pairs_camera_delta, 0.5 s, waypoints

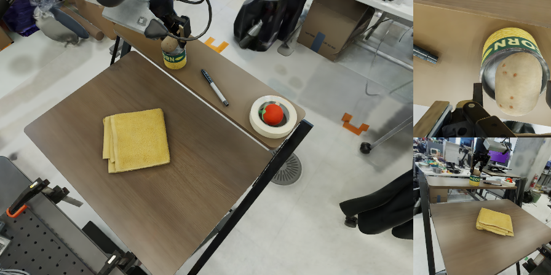R -89 -258 699, 17 33 93, -85 -43 31, 59. Camera 710, 0 -45 -89

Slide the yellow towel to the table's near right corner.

position x=-19 y=-6 z=-51 rotation rx=-0.4 ry=-0.2 rz=+0.4 grip=-1
